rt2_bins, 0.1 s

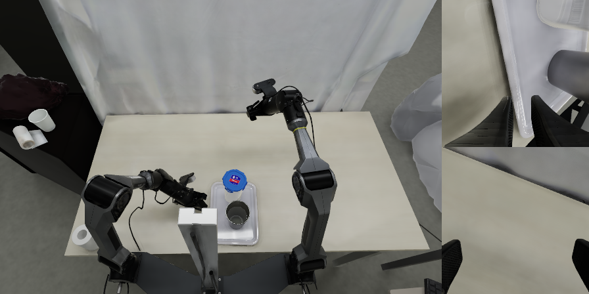R 520 -177 272, 53 24 -81, 42 -91 1, 99. L 203 48 60, -18 -64 -75, -11 -74 66, 16. Camera -119 -32 990, 54 1 -84, 1 -100 0

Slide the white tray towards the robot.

0 128 128 128 128 128 128 0 128 129 129 129 128 128 216
